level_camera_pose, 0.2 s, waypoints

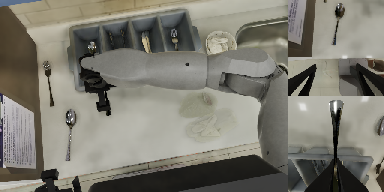R -144 863 295, 4 100 6, -98 5 -19, 6. L -268 881 -34, -9 82 56, 99 -1 16, 89. Camera 991, 0 96 29, 100 0 0
R464716324504600506402505481006 L433720242491582556599499516089

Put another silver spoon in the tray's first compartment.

R454716351503600509402504483000 L433721241491582557599499517089
